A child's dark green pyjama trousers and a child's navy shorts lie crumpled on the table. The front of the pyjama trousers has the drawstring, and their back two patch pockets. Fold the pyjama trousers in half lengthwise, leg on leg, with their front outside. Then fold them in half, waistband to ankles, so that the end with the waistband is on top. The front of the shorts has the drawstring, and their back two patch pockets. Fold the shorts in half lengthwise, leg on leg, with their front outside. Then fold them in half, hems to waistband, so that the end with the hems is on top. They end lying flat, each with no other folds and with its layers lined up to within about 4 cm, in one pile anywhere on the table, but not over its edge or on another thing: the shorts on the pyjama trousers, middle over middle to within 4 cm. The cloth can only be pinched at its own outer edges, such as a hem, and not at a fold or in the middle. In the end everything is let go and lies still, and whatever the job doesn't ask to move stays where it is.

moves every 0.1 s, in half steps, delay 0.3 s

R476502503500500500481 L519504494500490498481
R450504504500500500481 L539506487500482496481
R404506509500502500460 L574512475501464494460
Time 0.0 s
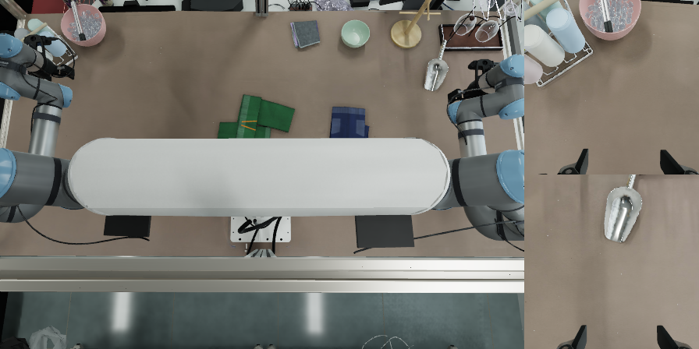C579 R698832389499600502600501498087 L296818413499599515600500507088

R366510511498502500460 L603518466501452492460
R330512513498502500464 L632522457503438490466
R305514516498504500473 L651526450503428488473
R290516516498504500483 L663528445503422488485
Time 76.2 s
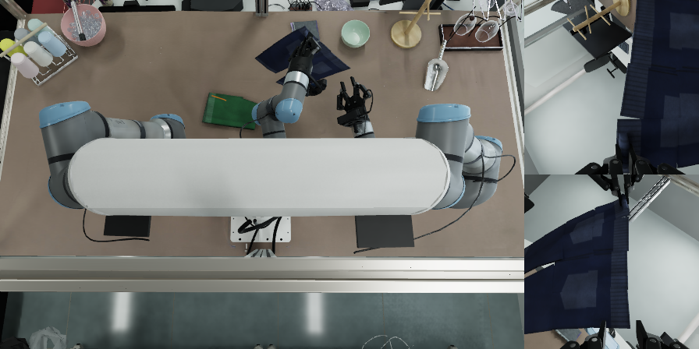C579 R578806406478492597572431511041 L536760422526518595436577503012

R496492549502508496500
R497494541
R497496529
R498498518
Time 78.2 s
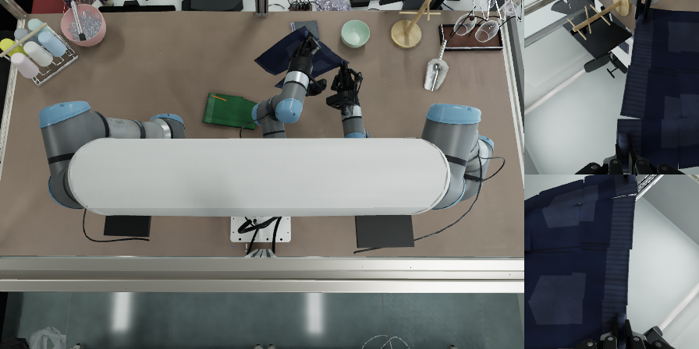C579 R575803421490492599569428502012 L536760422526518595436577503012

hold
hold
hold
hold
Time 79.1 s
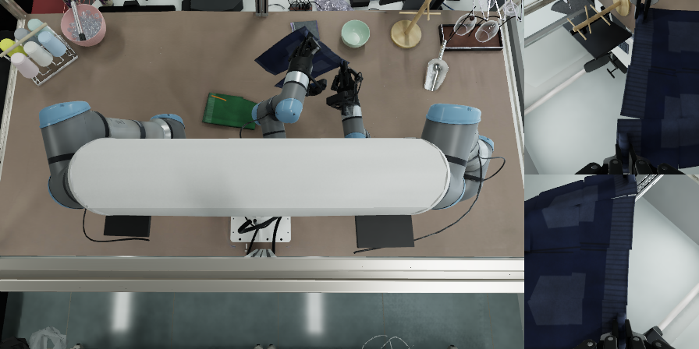C579 R575803421490492599570428502012 L536760422526518595436577503012

R518488496464472486490 L483518496461476496490
R521482492450462482490 L477526493447466494490
R526476481433454476490 L470534481431458492490
R529472469420448473490 L462542470418450491490
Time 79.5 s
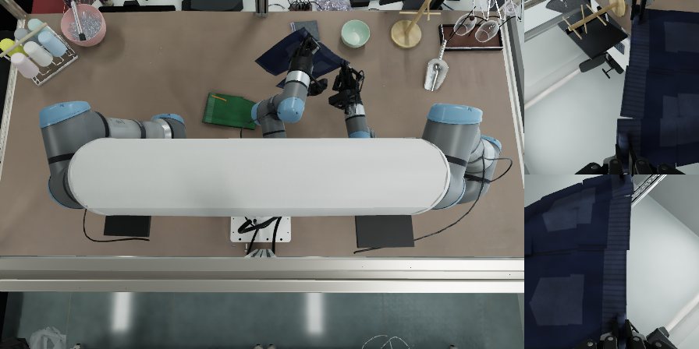C579 R576803420485498599568428509012 L536762422522523595436577496012

R530466448408444468490 L458550448406444491490
R530460432397442465490 L454556431398440490490
R526456410389442464490 L453560405392438488490
R524448391381440461490 L455564386388436487490
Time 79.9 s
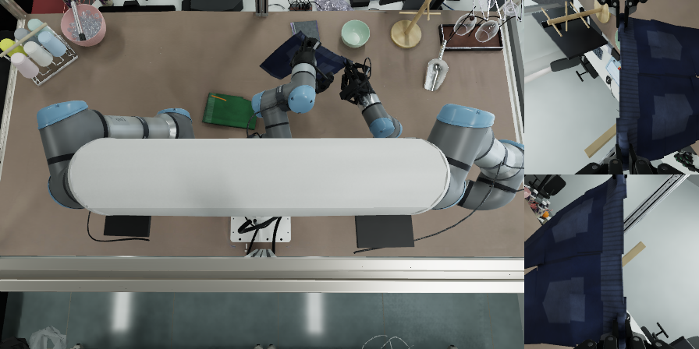C579 R578800420468524592557427538012 L534766421509547588440573467012

R517442369376442458490 L460562364388438485490
R511434350372442458490 L467562349389440483490
R503430337374446458490 L473556336395444480490
R497432353396458470490 L483538371422458485490
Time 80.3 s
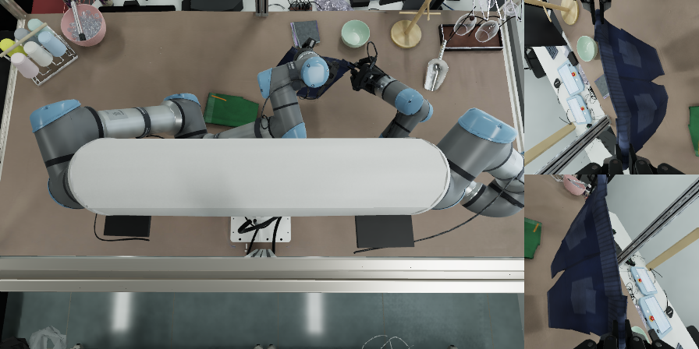C579 R580797413458559569536441573012 L528775411494580559457552426012

R491432352402462473490 L487536367426460484490
R488440375421472481490 L491522404448472488490
R483448369433474481490 L492524392456472489490
R480458361442474483490 L490526376460470488490
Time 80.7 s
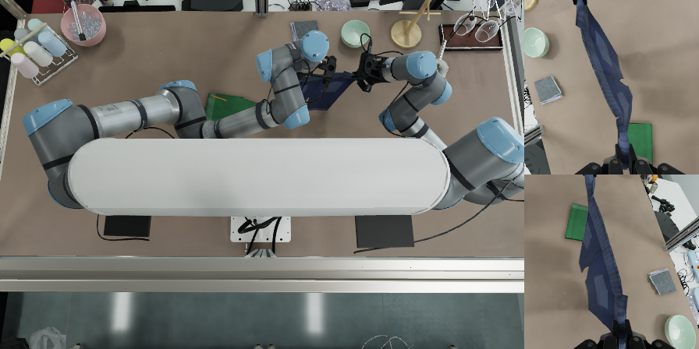C579 R582794400462587530513472595011 L525782393491598519479517404012

R478470358454474485490 L488524362466468488490
R480480357462474488490 L491522348469466490490
R481492367473476491490 L491516352477468493490
R482498377481478494490 L490512360483468494490
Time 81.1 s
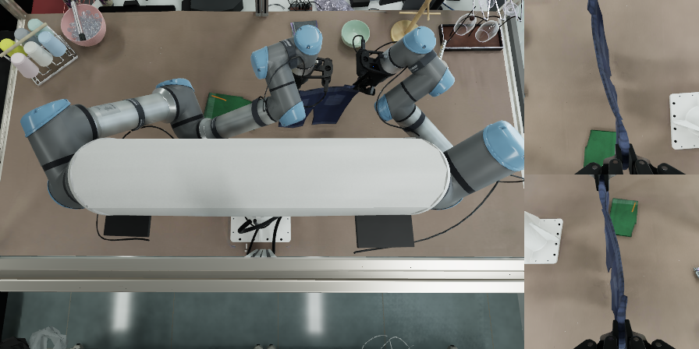C579 R580788385469595500501500600011 L523785380495600498492498400012

R484502397488480497490 L492508378488474497490
R486504411492484499490 L492506394492478497490
R490504433496488498490 L495506418494484499490
R492504447496490498490 L495506436496486498490
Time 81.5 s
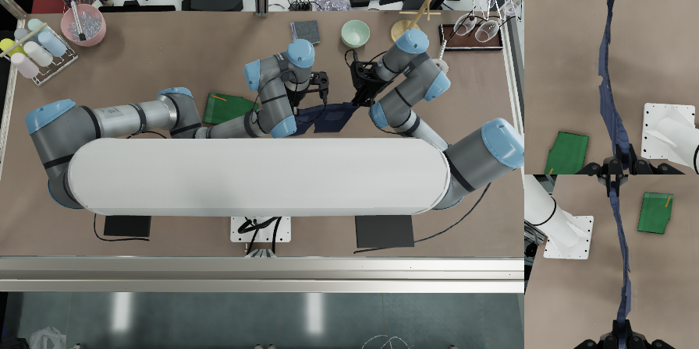C579 R578787367474595484491515599011 L522787361500599487507487401012

R496504464498492498490 L497504456496490500490
R497504478 L499504472498494500490
R499502488 L500502484
R499502494 L501502492
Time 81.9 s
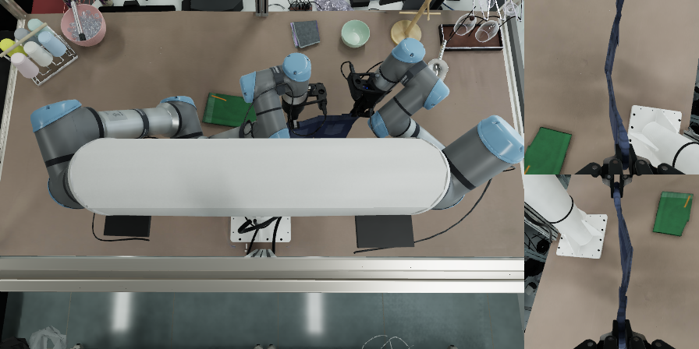C579 R577787360475595480487517598011 L521788352502599484513484402012

L500502496
hold
hold
hold
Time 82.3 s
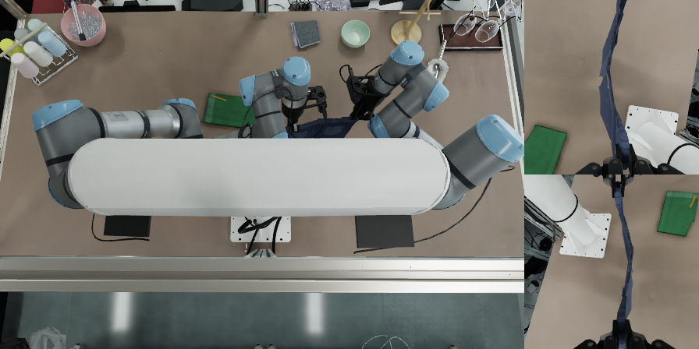C579 R577787358475595479485517597011 L521788349502599484515484403012

R492524535504500502490 L496520533502498500490
R486546568506498501490 L491540565506498499490
R480570607510500503490 L486564604508498499490
R477586633512500503490 L481584633512498501490
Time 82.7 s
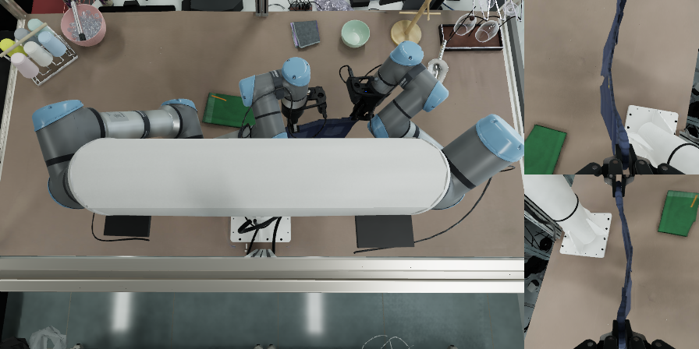C579 R577787358476595479484517597011 L521788349502599484515484403012

R476594642514500502490 L478592643512500501490
R478596643514500502490 L476594646514500502490
R479592633512500503490 L476590638514500502490
R480586625512500503490 L477586630512500503490
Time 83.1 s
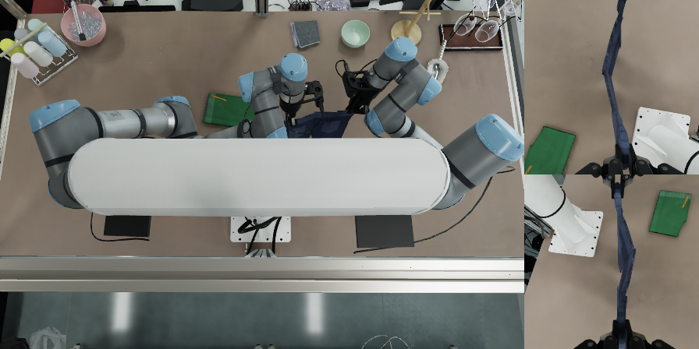C579 R574794368475595483484513598011 L520795359502599487516486402012

R480580621512500503490 L478580625512500503490
R480576621512500503490 L478576623512500503490
R477574633514502502490 L476574638514500502490
R477574648514502502490 L475574650516500502490
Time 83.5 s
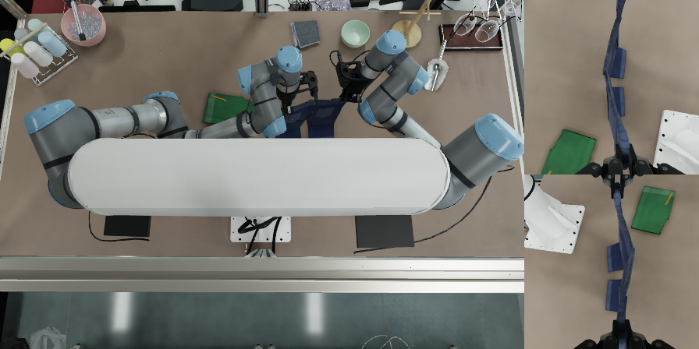C579 R571807386474596489483507598011 L517807377501600493516493402012

R474584660516502502490 L473582664516500502490
R471592670516500502490 L470592675519500504490
R473610668516500502490 L469610673519500504490
R473624664517500504490 L469626667517500504490
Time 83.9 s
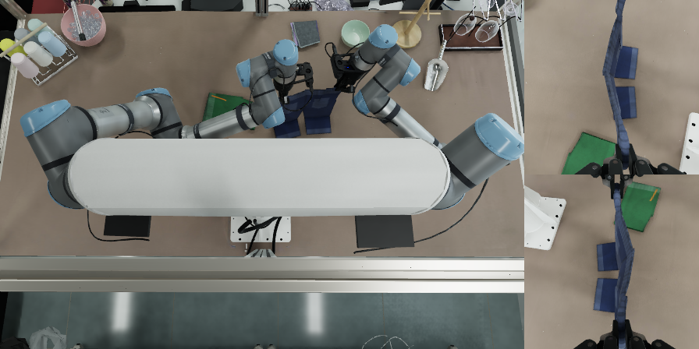C579 R569815400473596494483502599011 L515815391501600498516498401012

R474640658517500504490 L470642660516498502490
R475650652517500504490 L470652656516498502490
R475652650516500502490 L471654654516498502490
R476652646516502502490 L471652652516500502490
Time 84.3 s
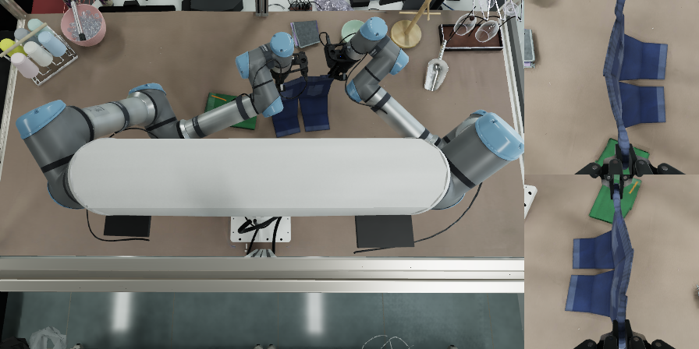C579 R566827420472596500483495598011 L512827410499600505516505401012

R478652637514502502490 L472650642514500502490
R478652627514502502490 L477648633514500502490
R481644611512500503490 L481640615512500503490
R483638595510500503490 L483632599510500503490
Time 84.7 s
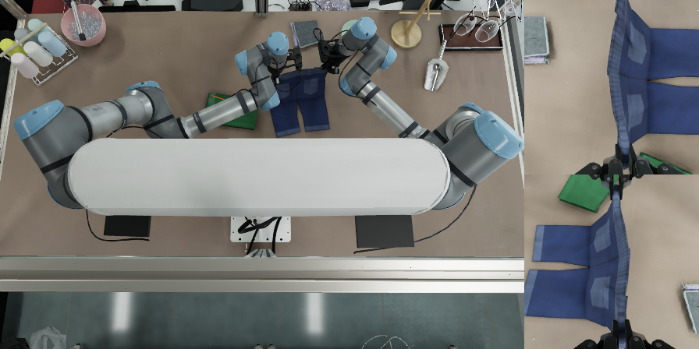C579 R563845438471595507483488598011 L509846429498599512516512402012

R485624578508500503490 L486620584510500501490
R488612568506500501490 L486608572508500501490
R490594553 L490590557506500501490
R493580543504500502490 L493576545
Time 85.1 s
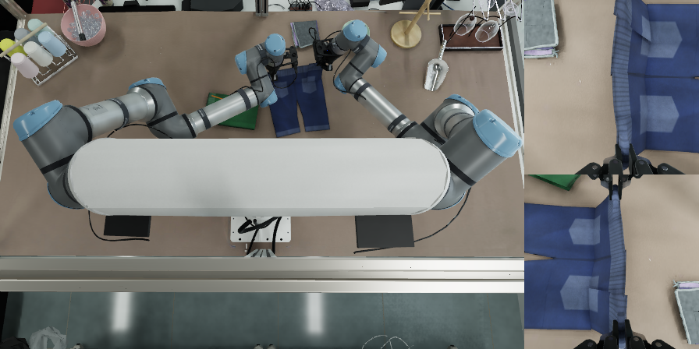C579 R560863452470595512484482597011 L507864443497599517516517403012

R495554529 L495550531
R496534517 L500532518
R497518508 L501516510
R498508504 L502506504
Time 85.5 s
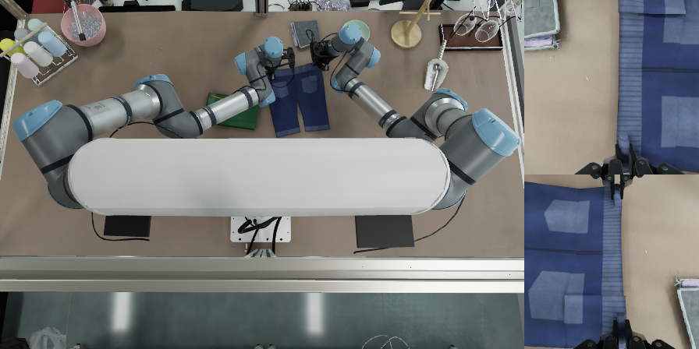C579 R559875459470594514484480597011 L505876450497598519516520403012

R498504502
hold
hold
hold
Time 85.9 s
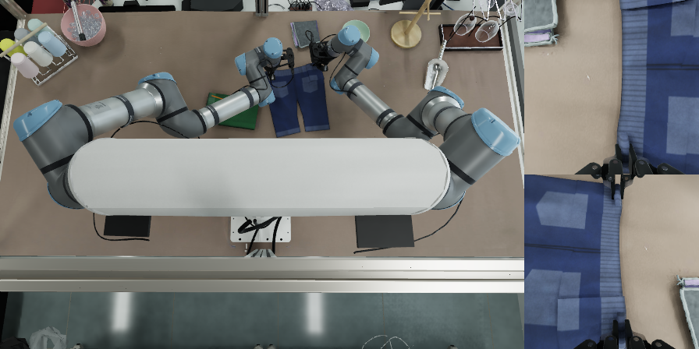C579 R559878461469594515484479596011 L504879452497598520516520403012

hold
hold
hold
hold
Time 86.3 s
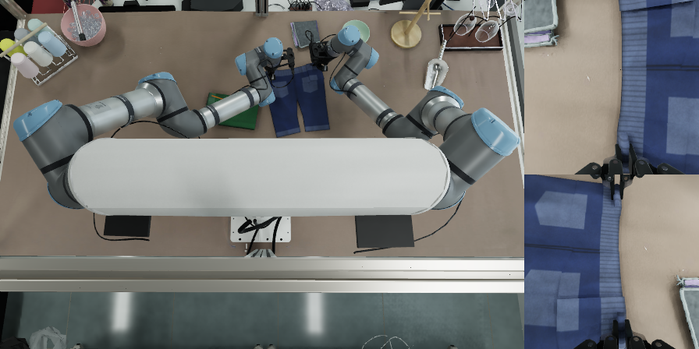C579 R559878461469594515484479596011 L505879452497598520516520403012

R500500500500500500522 L498500500502500500522
R500500500500500500522 L500500500502500500522
R500500500500500500522 L500500500502500500522
R500500500500500500522 L496504500500500500522
R500500500500500500518 L496504500500500500515
hold
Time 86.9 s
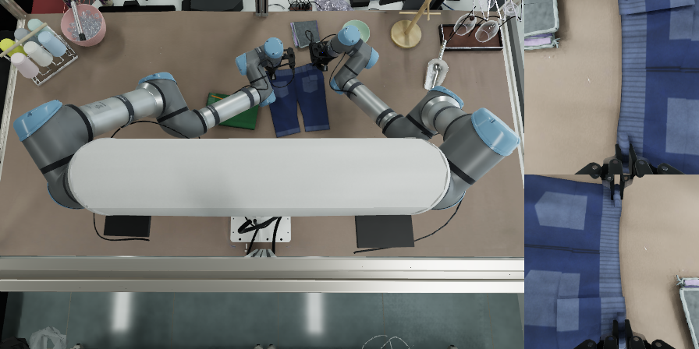C579 R559878461469594515484479596014 L505878452497598520516521403015

hold
hold
hold
hold
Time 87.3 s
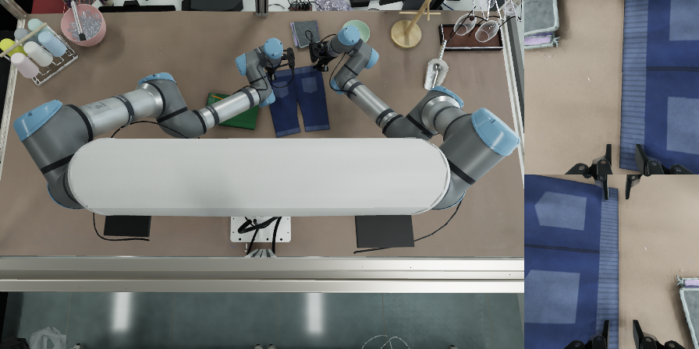C579 R559878461469594515484479596034 L505879452497598521516521404034

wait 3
R506476497 L502472498
R511452495 L501448494
R518428482496512498507 L477418478498500500507
R527410471492522499507 L450396466498500500507
R527418451484542498508 L405394446496500498508
R525432435477558497508 L369398430494500499508
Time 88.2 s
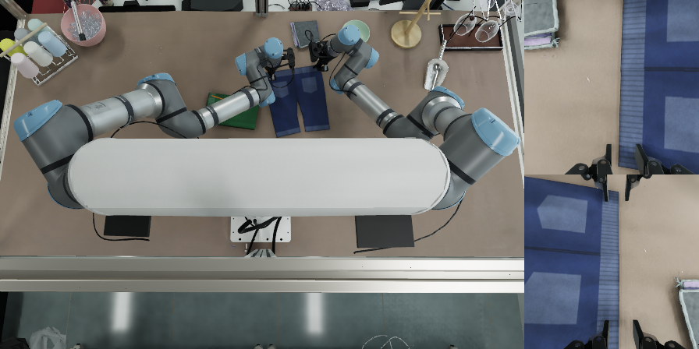C579 R559876460469594515484479597034 L505877451497598520516521403034

R523448423473570495500 L342406418492500499500
R522458415473578495500 L325412409490500499500
R522468411473582493500 L314418407490500499500
R518476407473586493500 L310422405490500499500
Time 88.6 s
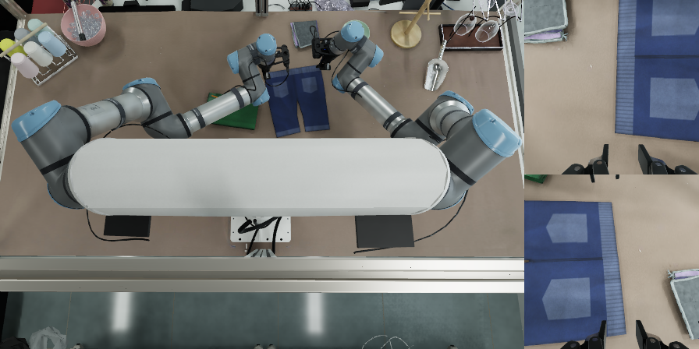C579 R561867455472595514498485599041 L496865446497598519516519403041

R519482405473588493500 L308428403490500497500
R517486405475588493500 L305434402490500497500
R519494405477590491500 L305440402490500497500
R519498405477590491500 L305446402490500497500
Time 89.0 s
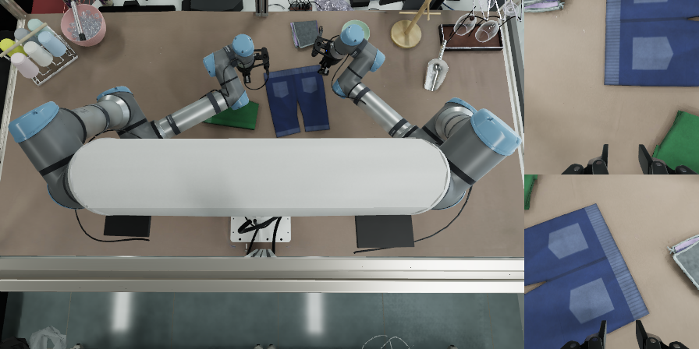C579 R563862445479597511531496595041 L475856435498599514516515402042

R519506403479590488500 L303452400490500499500
R519512403481592488500 L303458400490500499500
R519518403483592488500 L301464400490500499500
R519522403484592486500 L301468400490500497500
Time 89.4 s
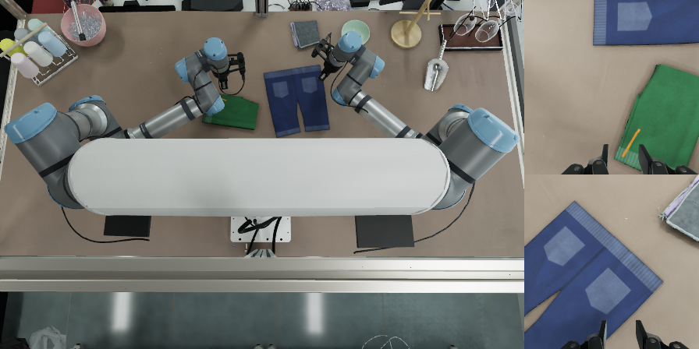C579 R565861434485599508563503577041 L451849423499600510516510402042

R518526407486588487500 L310474403490500497500
R516528412488586487500 L318478408490500497500
R513526424490574487500 L346482421492500499500
R513522436493562489500 L371484432494500499500
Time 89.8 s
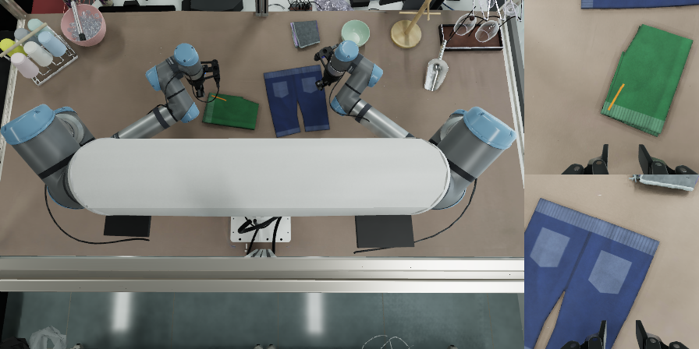C579 R567863422493600504588505548041 L428845411499600505516505401042

R509516455495542493500 L412488454
R507510471497526494500 L446492470
R504506485498514498500 L470494485
R503504492500508498500 L487496493
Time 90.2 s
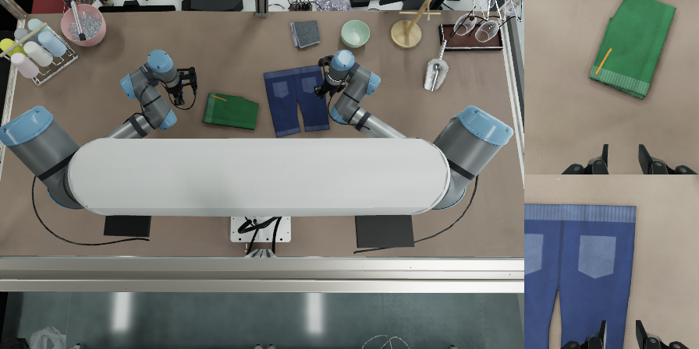C579 R569866413498600501598501518041 L408843402500600502516502401042

R504502496 L494496497
L498496498
hold
hold
